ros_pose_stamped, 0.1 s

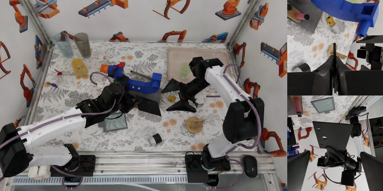R 228 -115 202, -23 64 -73, -97 -14 19, 95. L 231 14 195, 65 -51 -56, 30 -51 81, 4. Camera -172 7 954, 49 -2 -87, -1 -100 2
right_pose: {position: {x: 0.2279, y: -0.1153, z: 0.2016}, orientation: {x: -0.680, y: 0.634, z: 0.328, w: 0.167}}
right_gripper: {position: 0.0954}
left_pose: {position: {x: 0.2313, y: 0.0137, z: 0.1950}, orientation: {x: 0.832, y: 0.300, z: 0.251, w: 0.395}}
left_gripper: {position: 0.0040}

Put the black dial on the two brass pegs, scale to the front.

right_pose: {position: {x: 0.2303, y: -0.1269, z: 0.2097}, orientation: {x: -0.693, y: 0.628, z: 0.317, w: 0.158}}
left_pose: {position: {x: 0.2049, y: 0.0471, z: 0.1718}, orientation: {x: 0.871, y: 0.295, z: 0.205, w: 0.334}}
left_gripper: {position: 0.0000}
